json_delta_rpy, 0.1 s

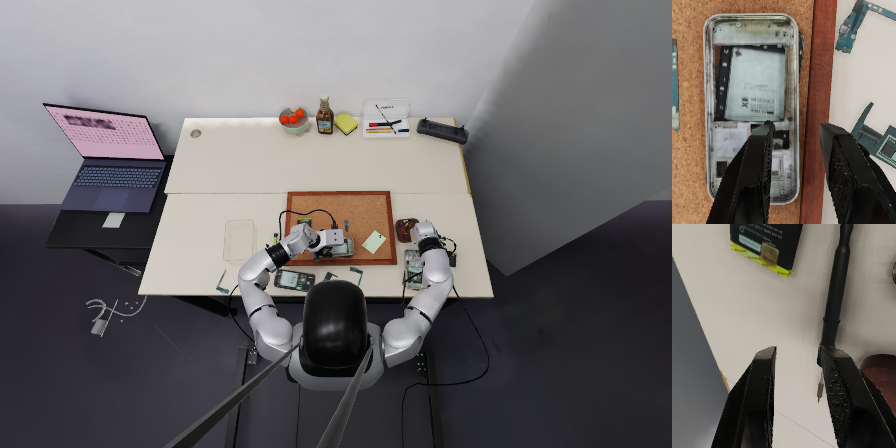R 355 -332 51, 23 -52 -82, -1 84 -54, 25. L 306 27 65, 2 -46 -89, -100 -8 2, 26. Camera -46 -2 1002, 44 1 -90, 1 -100 -1

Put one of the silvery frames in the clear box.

{"right": {"grip": 0.33}}
